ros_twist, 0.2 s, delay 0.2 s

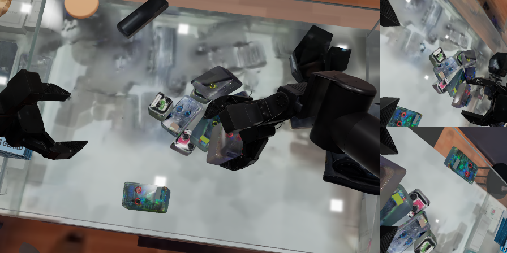R 469 7 50, -18 58 -80, 89 44 12, 103. L 453 272 147, 33 -58 -74, -87 -50 0, 103. Camera 165 13 1061, 32 4 -95, 13 -99 0

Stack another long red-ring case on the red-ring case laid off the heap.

right_twist: {linear: {x: 0.000, y: -0.013, z: 0.002}, angular: {x: -0.01, y: -0.01, z: 0.03}}
right_gripper: {position: 0.103}
left_twist: {linear: {x: 0.000, y: 0.000, z: 0.000}, angular: {x: 0.00, y: 0.00, z: 0.00}}
left_gripper: {position: 0.103}
